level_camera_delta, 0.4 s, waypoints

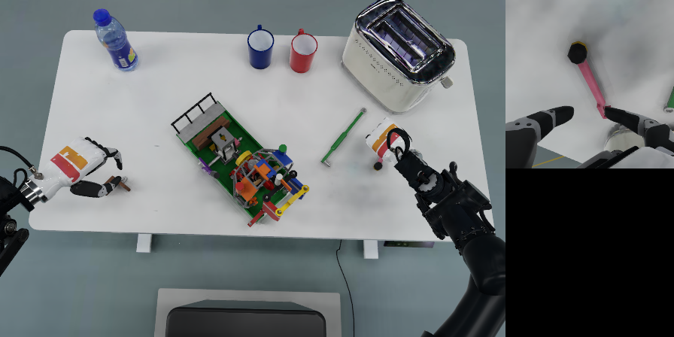R 341 948 341, 34 91 22, -68 8 73, 28, tips -8 106 204, -9 158 208, -16 119 145, -37 123 145, -55 128 144. L -289 802 232, 55 83 -4, 39 -22 89, 20, tips -16 124 184, -11 172 184, 1 134 131, 21 141 129, 39 150 128. Camera 1023, 0 96 29, 100 0 0

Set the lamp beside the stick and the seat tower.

R508522514503495486498t500500500i500498499m500500500 L500500500501500501506t500501500i500499500
